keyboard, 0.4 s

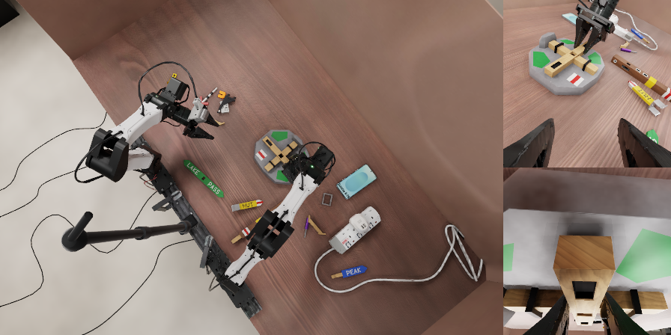R 133 1356 219, -33 87 36, -74 0 -67, 22. L -132 1252 312, 85 37 -37, -29 -26 -92, 50. Camera 1406, 0 99 15, 100 0 0

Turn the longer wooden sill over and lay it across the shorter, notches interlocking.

R> a1 f5 x11
